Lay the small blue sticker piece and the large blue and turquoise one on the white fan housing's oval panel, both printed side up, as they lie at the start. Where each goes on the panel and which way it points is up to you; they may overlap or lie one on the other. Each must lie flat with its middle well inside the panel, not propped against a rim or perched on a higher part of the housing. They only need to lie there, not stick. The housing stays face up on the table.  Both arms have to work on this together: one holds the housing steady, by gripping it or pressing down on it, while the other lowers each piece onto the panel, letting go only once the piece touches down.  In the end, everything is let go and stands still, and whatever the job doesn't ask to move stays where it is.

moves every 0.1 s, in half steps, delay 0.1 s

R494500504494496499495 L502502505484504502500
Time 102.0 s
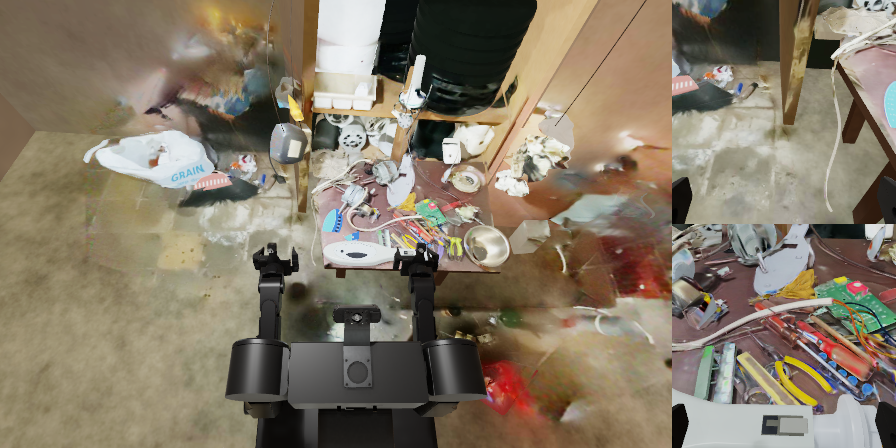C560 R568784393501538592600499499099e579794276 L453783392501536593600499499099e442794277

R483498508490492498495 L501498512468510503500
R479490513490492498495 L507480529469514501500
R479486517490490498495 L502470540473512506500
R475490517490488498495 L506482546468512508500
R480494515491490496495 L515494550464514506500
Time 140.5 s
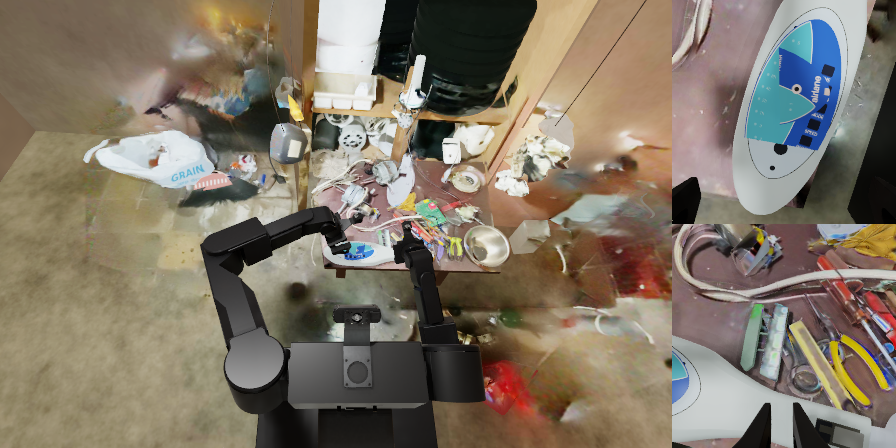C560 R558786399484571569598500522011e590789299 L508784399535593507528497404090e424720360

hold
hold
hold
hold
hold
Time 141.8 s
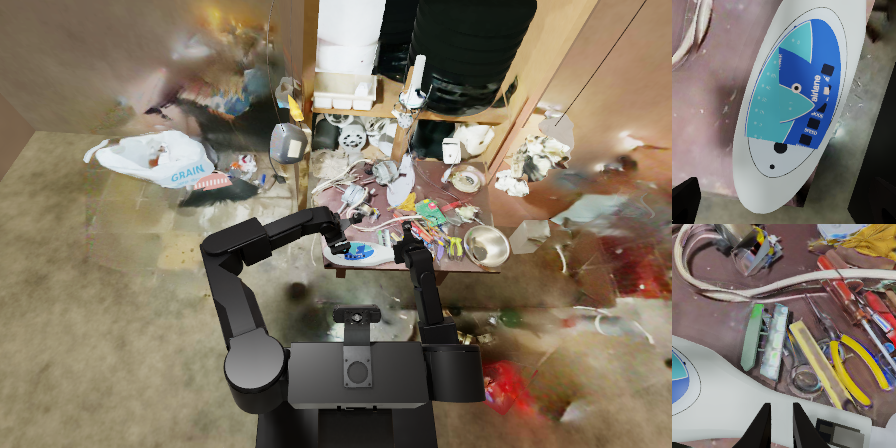C560 R558786399484571569598500522011e590789299 L508783399536593507528497404090e423720360

done
